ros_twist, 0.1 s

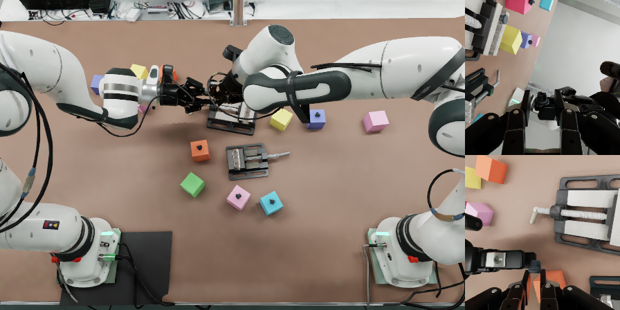R 429 84 201, 1 49 -87, -10 -87 -49, 15. L 450 107 191, 1 -99 -17, 34 -16 93, 31. Camera -85 24 1035, 36 1 -93, 0 -100 -1

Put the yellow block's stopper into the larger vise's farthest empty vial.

right_twist: {linear: {x: 0.000, y: 0.000, z: 0.000}, angular: {x: 0.00, y: 0.00, z: 0.00}}
right_gripper: {position: 0.016}
left_twist: {linear: {x: 0.002, y: -0.027, z: -0.005}, angular: {x: 0.00, y: 0.00, z: 0.00}}
left_gripper: {position: 0.030}
